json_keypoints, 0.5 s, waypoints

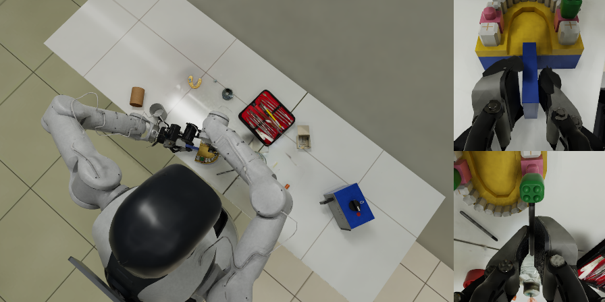R 358 115 95, 0 3 -100, 94 34 1, 4. L 285 199 29, 36 -90 -26, -93 -37 1, 13. Camera 172 -92 1348, 15 12 -98, 64 -77 0
{"right": {"points": [358.5, 111.3, 215.3, 346.7, 110.9, 95.3, 369.2, 119.0, 95.4]}, "left": {"points": [241.4, 306.1, 60.6, 269.3, 192.4, 29.6, 299.8, 204.7, 29.4]}}

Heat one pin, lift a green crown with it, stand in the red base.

{"right": {"points": [333.3, -36.4, 203.9, 333.7, 27.4, 101.8, 353.5, 27.7, 104.0]}, "left": {"points": [241.7, 306.3, 60.6, 275.5, 195.0, 29.6, 294.0, 202.4, 29.5]}}
